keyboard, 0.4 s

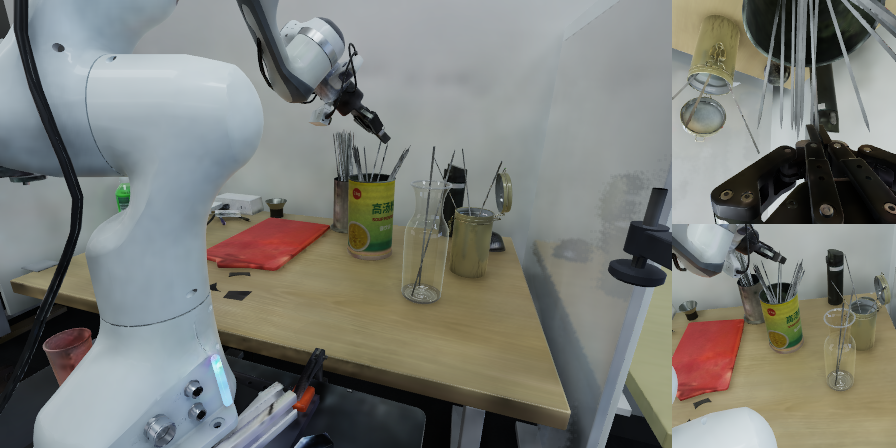R 126 69 944, 70 70 15, -23 2 97, 4. Camera 386, 0 31 95, 100 0 0

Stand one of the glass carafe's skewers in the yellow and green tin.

-
